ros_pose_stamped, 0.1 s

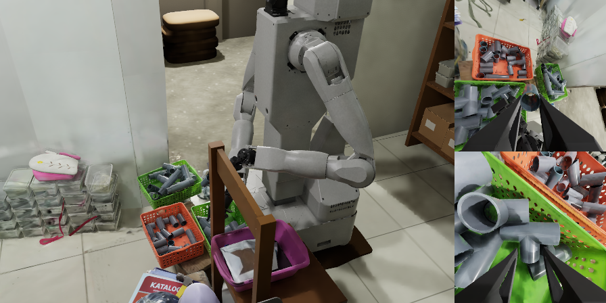R 400 102 51, 64 26 -73, 61 -75 27, 44. L 408 110 311, 66 -37 -65, 1 -86 50, 30. Base. Camera 790 1456 1411, -27 -78 -56, -95 32 0
right_pose: {position: {x: 0.4001, y: 0.1023, z: 0.0508}, orientation: {x: 0.858, y: 0.356, z: 0.370, w: 0.005}}
right_gripper: {position: 0.0445}
left_pose: {position: {x: 0.4080, y: 0.1097, z: 0.3108}, orientation: {x: 0.904, y: 0.097, z: 0.338, w: 0.242}}
left_gripper: {position: 0.0296}
base: {forward: 0.0000, left: 0.0000, turn_left: 0.000}

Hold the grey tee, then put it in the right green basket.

right_pose: {position: {x: 0.4029, y: 0.1010, z: 0.0431}, orientation: {x: 0.858, y: 0.357, z: 0.370, w: 0.005}}
right_gripper: {position: 0.0444}
left_pose: {position: {x: 0.4080, y: 0.1097, z: 0.3107}, orientation: {x: 0.904, y: 0.097, z: 0.338, w: 0.242}}
left_gripper: {position: 0.0000}
